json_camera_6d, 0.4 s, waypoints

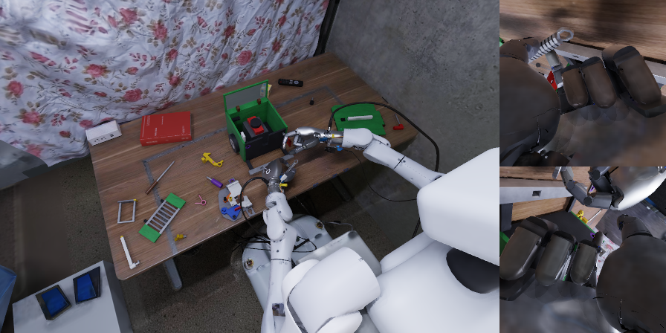R 153 -66 992, -69 72 7, 53 57 -63, 27, tips -63 -143 231, -62 -180 230, -25 -142 141, -5 -144 132, 11 -151 128. L 178 3 1051, 64 2 77, -65 -53 55, 10, tips -65 154 212, -67 176 217, -35 149 126, -22 154 116, -3 163 109. Camera 963, 0 -51 -86
{"right": {"position": [0.153, -0.066, 0.992], "rotation": [0.495, 0.398, 0.772, 0.527, 0.569, -0.631], "gripper": 0.027, "thumb": [-0.063, -0.143, 0.231], "index": [-0.062, -0.180, 0.230], "middle": [-0.025, -0.142, 0.141], "ring": [-0.005, -0.144, 0.132], "little": [0.011, -0.151, 0.128]}, "left": {"position": [0.178, 0.003, 1.051], "rotation": [-0.411, 0.851, 0.327, -0.645, -0.525, 0.555], "gripper": 0.010, "thumb": [-0.065, 0.154, 0.212], "index": [-0.067, 0.176, 0.217], "middle": [-0.035, 0.149, 0.126], "ring": [-0.022, 0.154, 0.116], "little": [-0.003, 0.163, 0.109]}}

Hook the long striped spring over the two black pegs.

{"right": {"position": [0.216, -0.075, 1.027], "rotation": [0.465, 0.480, 0.744, 0.539, 0.513, -0.668], "gripper": 0.029, "thumb": [-0.062, -0.144, 0.231], "index": [-0.062, -0.180, 0.230], "middle": [-0.025, -0.142, 0.141], "ring": [-0.005, -0.144, 0.132], "little": [0.011, -0.151, 0.128]}, "left": {"position": [0.202, -0.013, 1.055], "rotation": [-0.231, 0.881, 0.414, -0.651, -0.456, 0.607], "gripper": 0.000, "thumb": [-0.065, 0.154, 0.212], "index": [-0.067, 0.176, 0.217], "middle": [-0.035, 0.149, 0.126], "ring": [-0.022, 0.154, 0.116], "little": [-0.003, 0.163, 0.109]}}
